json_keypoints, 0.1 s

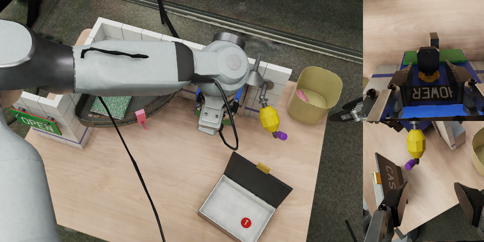R 537 -123 264, -3 56 -83, 81 -47 -35, 59. L 509 131 146, 23 -1 -97, -3 100 -1, 38. Camera 83 78 994, 41 14 -90, 32 -95 0
{"right": {"points": [540.7, -190.0, 363.6, 504.9, -104.3, 278.0, 569.2, -141.2, 250.6]}, "left": {"points": [481.0, 131.8, 262.7, 508.2, 160.3, 145.7, 509.6, 102.1, 146.4]}}

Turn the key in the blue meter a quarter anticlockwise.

{"right": {"points": [540.8, -190.2, 363.5, 504.6, -104.2, 278.1, 569.6, -141.4, 250.4]}, "left": {"points": [474.6, 130.9, 269.8, 505.5, 159.7, 153.7, 507.5, 101.0, 154.5]}}
